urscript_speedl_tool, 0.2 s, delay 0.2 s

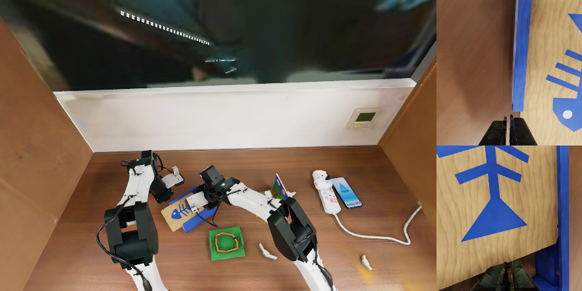R -102 810 461, -53 80 29, -43 -54 72, 0. L -232 768 443, 16 98 12, 60 -1 -80, 0. Camera 882, -2 72 69, 100 3 0

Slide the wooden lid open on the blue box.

speedl(in_tool([0.078, -0.017, 0.012, 0.03, 0.07, -0.12]), a=5) # right
rq_move(255) # right
speedl(in_tool([-0.011, -0.009, 0.002, -0.07, -0.03, -0.02]), a=5) # left
rq_move(255) # left
